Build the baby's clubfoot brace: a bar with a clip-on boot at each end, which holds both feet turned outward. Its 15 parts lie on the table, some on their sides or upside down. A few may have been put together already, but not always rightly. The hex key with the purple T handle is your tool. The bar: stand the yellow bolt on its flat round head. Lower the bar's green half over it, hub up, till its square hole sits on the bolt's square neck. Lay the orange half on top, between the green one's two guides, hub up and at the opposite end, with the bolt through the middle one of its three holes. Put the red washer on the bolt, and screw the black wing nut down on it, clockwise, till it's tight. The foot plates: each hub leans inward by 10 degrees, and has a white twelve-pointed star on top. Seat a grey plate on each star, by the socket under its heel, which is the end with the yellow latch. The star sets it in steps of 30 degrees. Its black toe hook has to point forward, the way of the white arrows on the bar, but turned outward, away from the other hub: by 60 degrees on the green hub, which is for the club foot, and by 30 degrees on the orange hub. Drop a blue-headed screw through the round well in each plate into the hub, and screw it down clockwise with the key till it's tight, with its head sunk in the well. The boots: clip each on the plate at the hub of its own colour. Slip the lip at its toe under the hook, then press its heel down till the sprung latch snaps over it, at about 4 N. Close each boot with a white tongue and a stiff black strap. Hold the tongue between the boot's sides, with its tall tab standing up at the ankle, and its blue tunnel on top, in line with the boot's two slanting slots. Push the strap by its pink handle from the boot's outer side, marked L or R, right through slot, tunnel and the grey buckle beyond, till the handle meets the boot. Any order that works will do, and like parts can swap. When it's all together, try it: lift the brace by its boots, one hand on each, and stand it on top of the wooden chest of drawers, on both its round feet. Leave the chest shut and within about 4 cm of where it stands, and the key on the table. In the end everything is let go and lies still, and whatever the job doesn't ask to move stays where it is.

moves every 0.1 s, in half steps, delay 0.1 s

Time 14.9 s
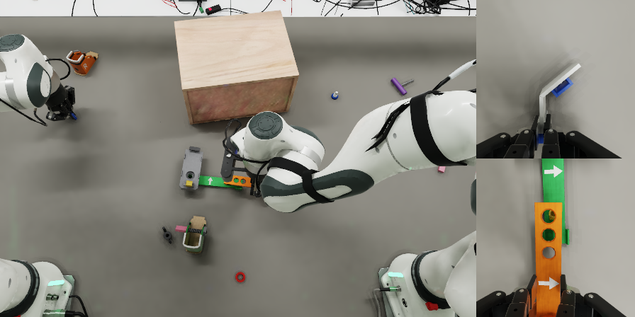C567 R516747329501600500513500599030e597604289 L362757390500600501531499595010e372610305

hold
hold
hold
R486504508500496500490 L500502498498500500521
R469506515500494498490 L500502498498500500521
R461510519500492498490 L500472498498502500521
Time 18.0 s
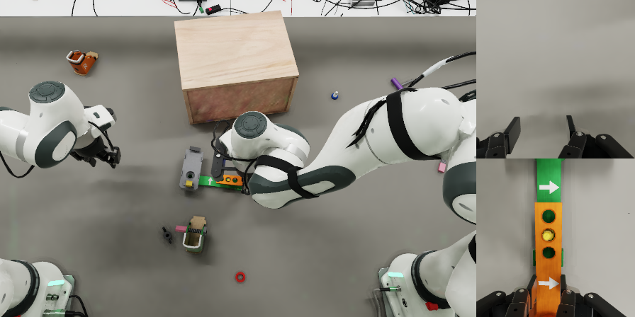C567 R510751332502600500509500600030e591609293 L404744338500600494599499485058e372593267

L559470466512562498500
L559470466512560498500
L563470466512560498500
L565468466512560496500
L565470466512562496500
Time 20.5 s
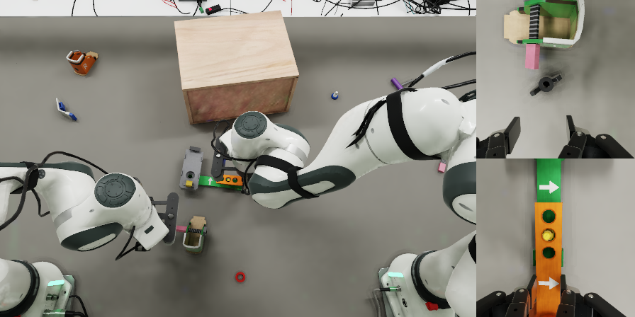C567 R510751332502600500509500600030e591609293 L443744291497600499497498400058e374592255

L556502502502520494500
L556500504502518494500
L554500506502516494500
L552496510502514494500
L548494512502512494500
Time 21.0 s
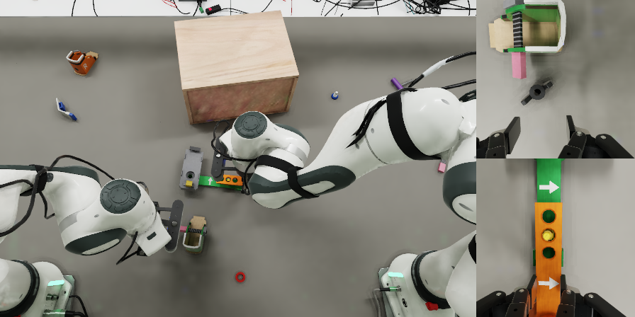C567 R510751332502600500509500600030e591609293 L445746289497600498491498400058e377592256

L546490514504510494500
L544490514504508494500
L543490516504508494500
L543490516504506494500
L535492515502506496500
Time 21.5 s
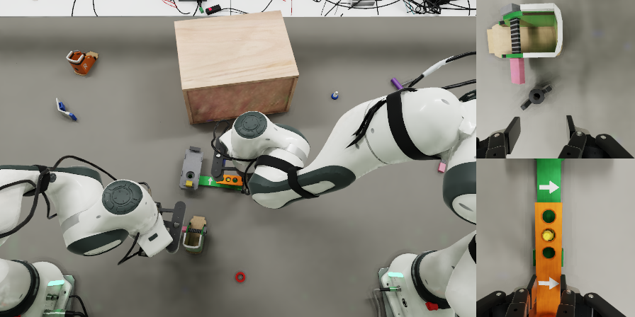C567 R510751332502600500509500600030e591609293 L448745289499600499489499401058e378592257

L522496513
L510500510
L500502508
L496500506
L494500504
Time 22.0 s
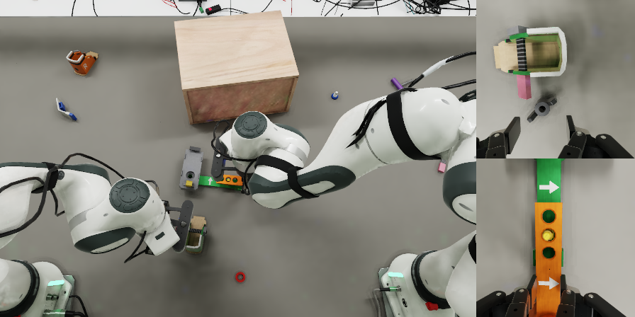C567 R510751332502600500509500600030e591609293 L451745290500600499486499401058e380593258

L496498502
L496498500
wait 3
L498498500
L496498500
L496498500
L496498500
L498498500
R500502496
R500504494
R500506492500504500490
R502506492500508500490
R500508488500510500490
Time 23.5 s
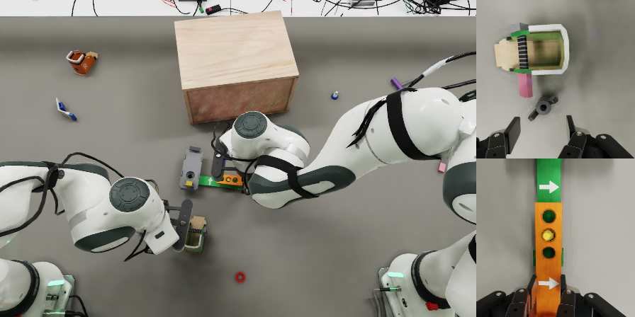C567 R510752332502600500510500599030e591609293 L451745291500600499487499401058e380593258

R500508486500510500490
R496508488500506500490
R494508492500500500490
R492508496500496502490
R492508498500492502490
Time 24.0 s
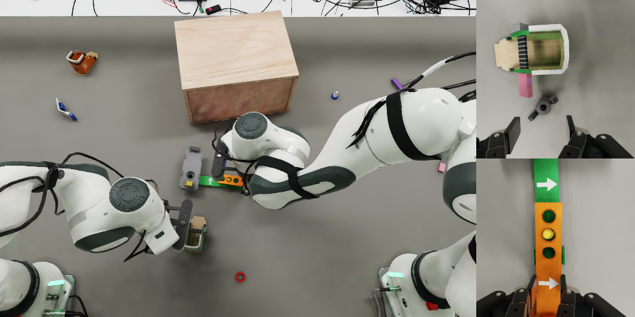C567 R511752331503600500513500599030e591609293 L451745291500600499487499401058e380593258

R492510502500488502490
R492510506500486502490
R494512506500486502490
R496512508498488502490
R496512506498492502490
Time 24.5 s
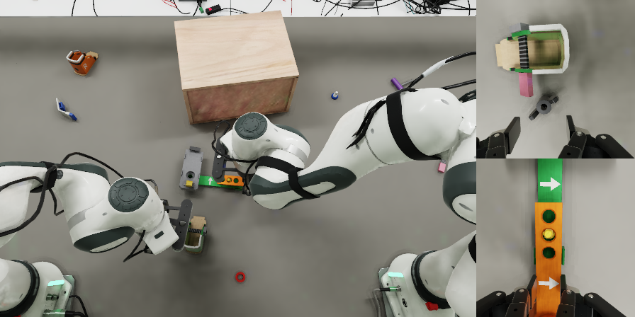C567 R511752332503600500507500600030e591609294 L450745291500600499487499401058e379592258

R496514502
R494520496498500502490
R494526492498502502490
R494528492498504502490
R492534490498506502490
R492538490498508500490
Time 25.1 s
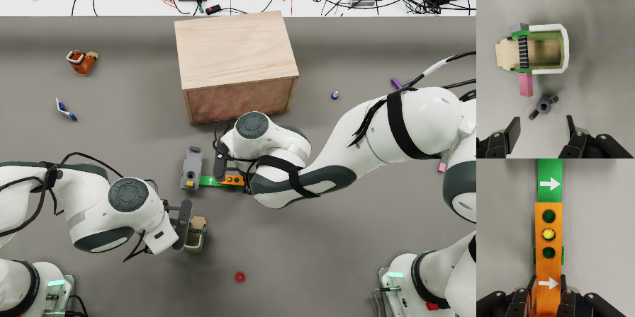C567 R511752332503600500507500600030e591609294 L451745291500600499487499401058e379592258

R490540490498508500490
R490538492
R490538494500502500490
R490536494
R490534494
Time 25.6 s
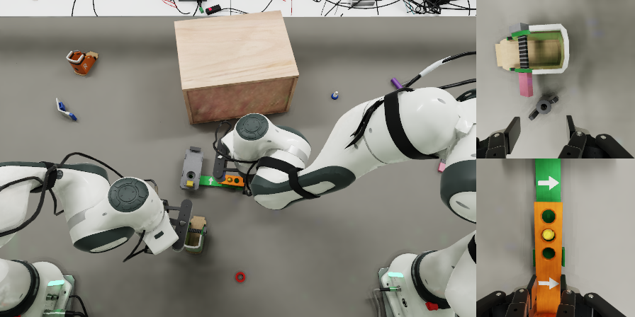C567 R511754332503600500509500600030e591610294 L451745291500600499487499401058e379592258

R490532494
R490530494
R490526494
R492526494
R492526494
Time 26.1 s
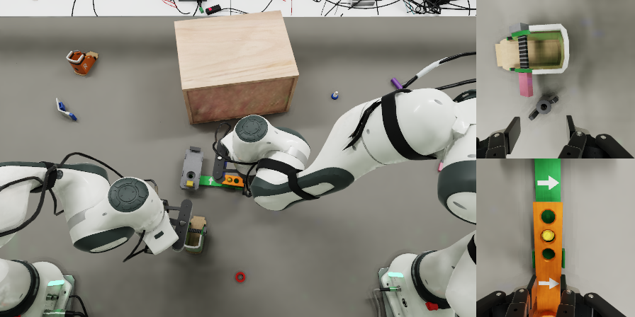C567 R511754332503600501510499600030e590610294 L451745291500600499487499401058e379592258

R492526494
R492526494
R492526494
R492526494
R492526494
R492526494
R492526494
R496510498
R500494502498498502490
R500494502
R500494502
R498494500
R498494498
R496494498
R496494496
R496494496
R496494496
R496494496
R496494496
R496494496
R496494496
R496494496
R496494498
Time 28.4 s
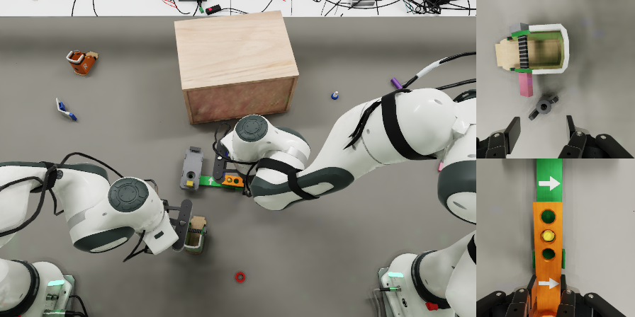C567 R511754331502600500509500600030e590610294 L451745291500600499487499401058e379592258

R498494500
R500494500
R500494500
R500496500
hold
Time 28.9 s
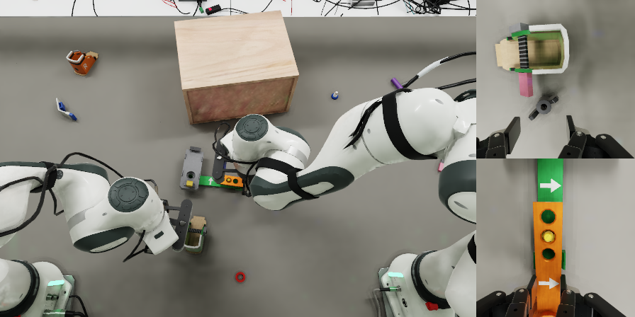C567 R510754331502600500509500600030e590610294 L451745291500600499487499401058e379592258

hold
hold
hold
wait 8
R502498500500500494490
R502494500498500490490
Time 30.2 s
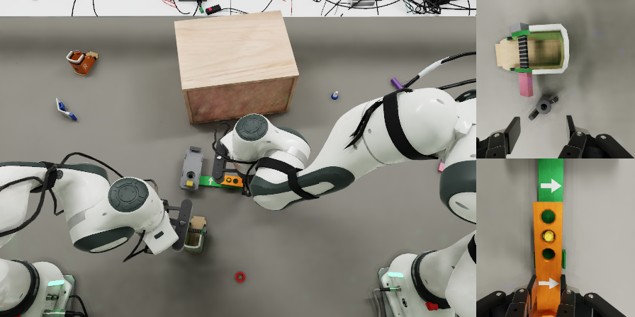C567 R511754331502600500509500600030e591610294 L451745291500600499487499401058e379592258

R500492502498500486490
R494490502501500484490
R490492502501500484490
R488496502501500484490
R488502506502500488490
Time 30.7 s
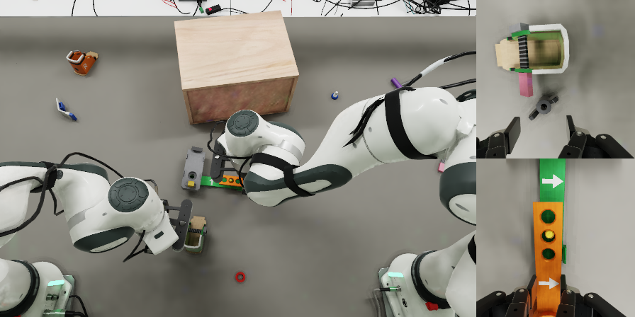C567 R512750330511599497508502600030e590610294 L451745291500600499487499401058e379592258

R486510508504502492490
R488514510504502494490
R490516512504502496490
R490516512504502496490
R490514512
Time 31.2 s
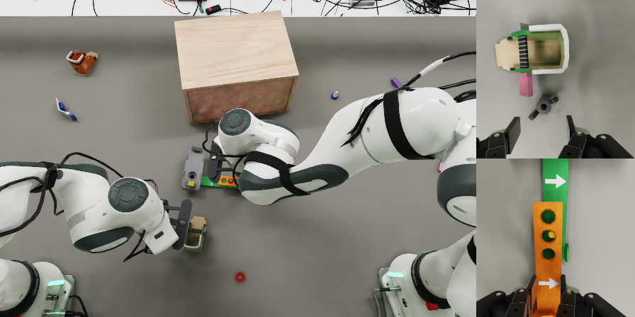C567 R512750330514599497509502600030e589611294 L451745291500600499487499401058e379592258

R492510508
R496506506
R498500504
hold
hold
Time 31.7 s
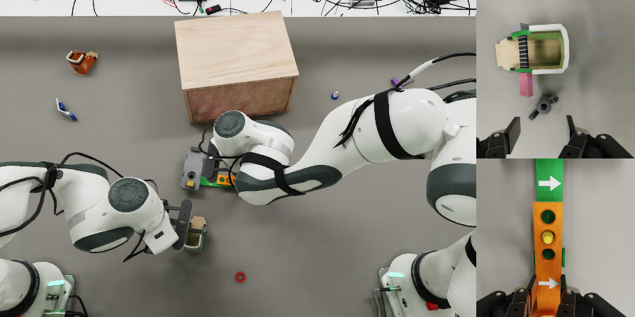C567 R511752331515599498509500600030e587612294 L451745291500600499487499401058e379592258

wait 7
R502494500
R502494500
R502492500
R504492498
R504492498
R504492498500500498490
R504492498
R504492498
R504492498
R504494498
R504496498
R502498496
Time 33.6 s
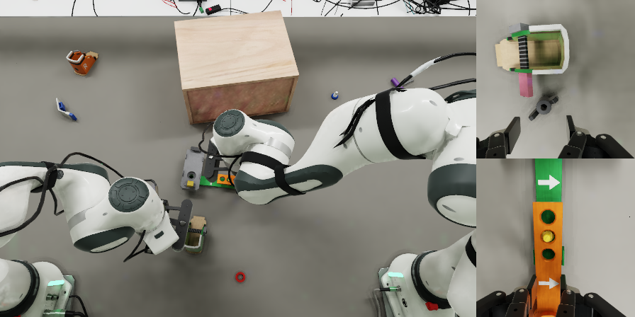C567 R511751332516599498509500600030e587612294 L451745291500600499487499401058e379592258

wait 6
R504504498
R506504498
R506506496500504500490
R504506496
R502506496
R500506496
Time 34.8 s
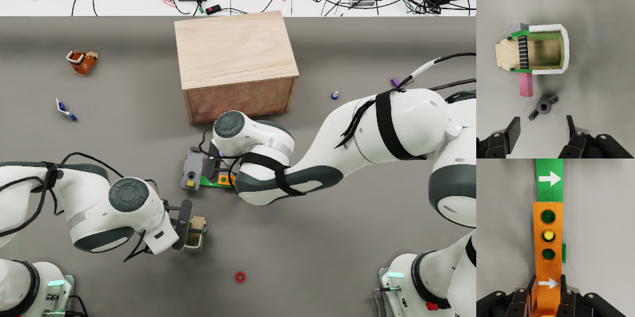C567 R512751331517599498511500599030e587612294 L451745291500600499487499401058e379592258

R498506498
R496506498
R496506500500498502490
R494508504500496502490
R496508506500494502490
R496508508500492502490
R496510508500492502490
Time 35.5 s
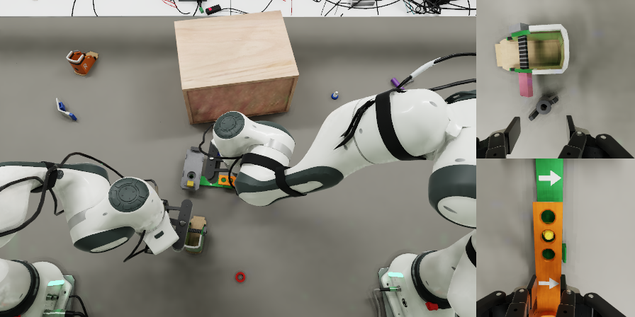C567 R512751331517599499510500599030e587612294 L451745291500600499487499401058e379592258

R498510508500492502490
R498512506498492502490
R498512504498494502490
R498514502
R500514500498498502490
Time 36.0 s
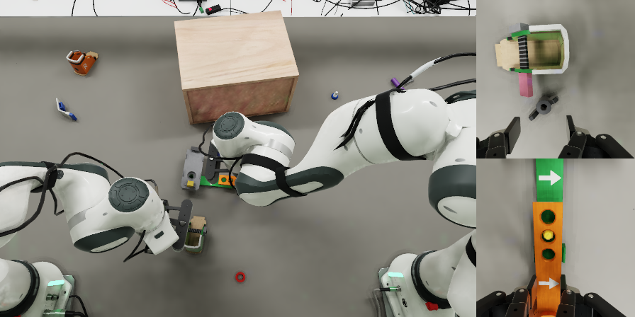C567 R512751331518598499509499600030e587612294 L451745291500600499487499401058e379592258

R498514498
R496516496498502502490
R494516496
R492516494498506504490
R492516496498506504490
R490516498498504504490
R492520500
R492524500
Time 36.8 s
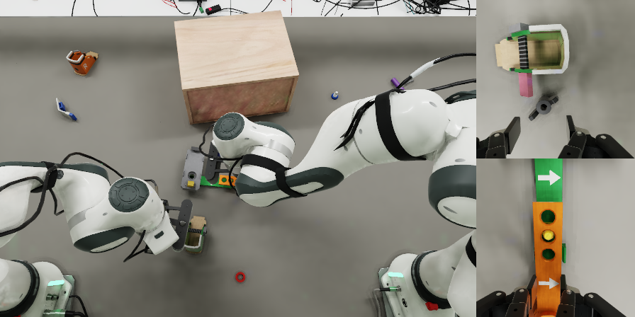C567 R512752331518598499511499599030e587612294 L451745291500600499487499401058e379592258

R492528502
R494530504498498504490
R496534504
R496534504498496502490
R496534504498494502490
R496536504498494502490
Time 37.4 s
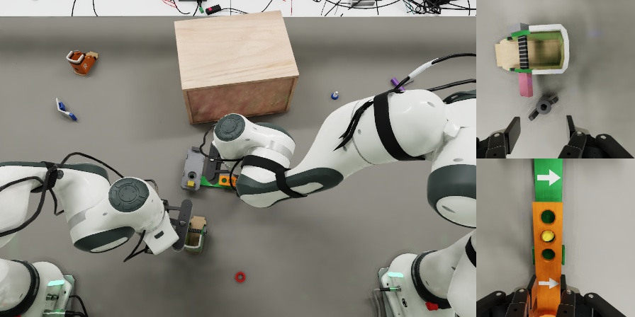C567 R512753331517599499510499599030e587612294 L451745291500600499487499401058e379592258

R496538504
R494538502498498502490
R494536502
R494536502
R494534502
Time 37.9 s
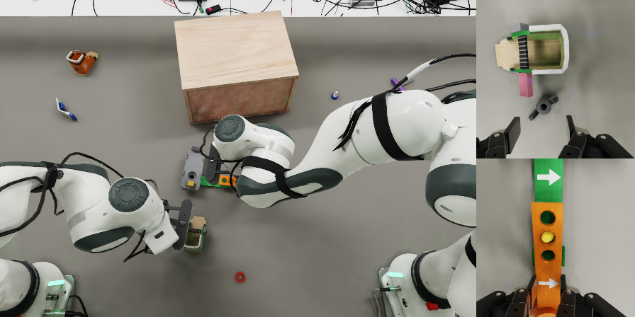C567 R512754331517599499510499599030e587613294 L451745291500600499487499401058e379592258

R494532502
R494532502
R494532502
R494528502
R494528502
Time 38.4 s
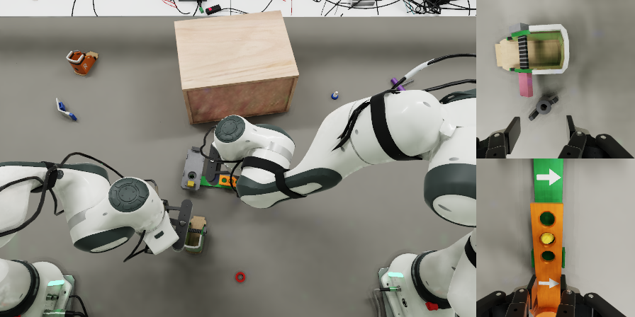C567 R512754331517599499510499599030e586613295 L451745291500600499487499401058e379592258

R494528502
R494528502
R494528502
R494528502
R494528502
R494528502
R494528502
R494528502
R498512502
R500498500
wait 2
R500500498
R498500498
hold
R496500498
R496500498
R496500496
R494500496
R494500496
R494500496
R494500496
R494500498
R494500498
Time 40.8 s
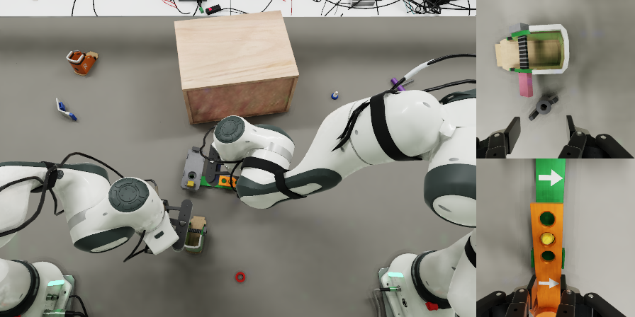C567 R512754330517599499509499600030e586613295 L451745291500600499487499401058e379592258

R496500500
hold
hold
hold
hold
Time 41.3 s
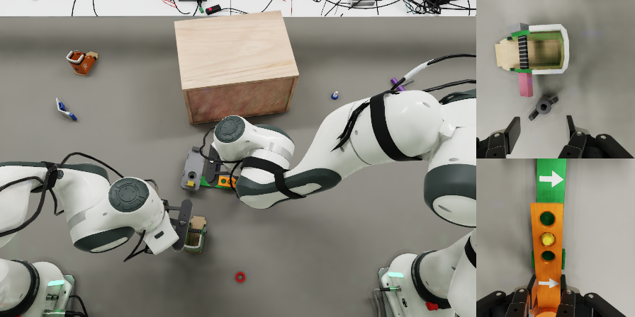C567 R512754330516599499509500600030e586613295 L451745291500600499487499401058e379592258

R498500502
R498502500500500496490
R498504500
R498506500498502494490
R498506500498502492490
R498506500498502490490
R500508500498504490490
R500508498500504490490
